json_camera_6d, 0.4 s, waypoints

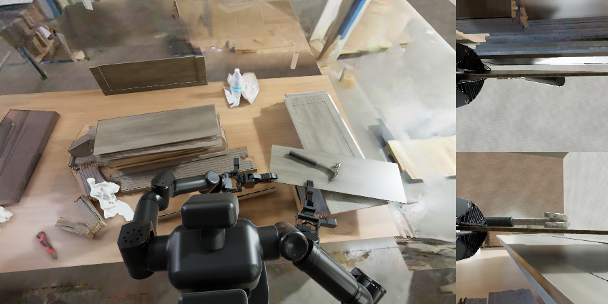R 400 153 1214, 24 -81 54, 1 56 83, 6. L 232 126 1228, 99 -11 4, -2 -54 -84, 6. Camera 1289, -2 -55 -83
{"right": {"position": [0.400, 0.153, 1.214], "rotation": [0.971, 0.195, -0.141, 0.008, 0.559, 0.829], "gripper": 0.006}, "left": {"position": [0.232, 0.126, 1.228], "rotation": [-0.116, -0.832, 0.543, -0.022, -0.544, -0.839], "gripper": 0.006}}

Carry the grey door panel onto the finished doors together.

{"right": {"position": [0.405, 0.163, 1.223], "rotation": [0.970, 0.189, -0.149, 0.019, 0.559, 0.829], "gripper": 0.000}, "left": {"position": [0.237, 0.138, 1.240], "rotation": [-0.111, -0.830, 0.546, -0.017, -0.548, -0.837], "gripper": 0.000}}
